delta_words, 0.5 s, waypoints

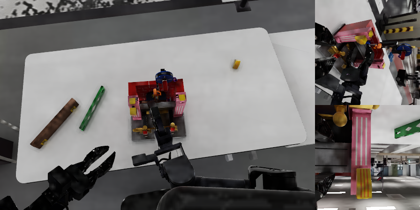R -23 800 300, -33 8 94, -3 -100 8, 58. L -155 715 110, 57 46 68, 77 0 -64, 22. Camera 925, 0 93 36, 100 0 0

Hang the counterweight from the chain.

R up 10 close 41 L tipaway 0 open 1
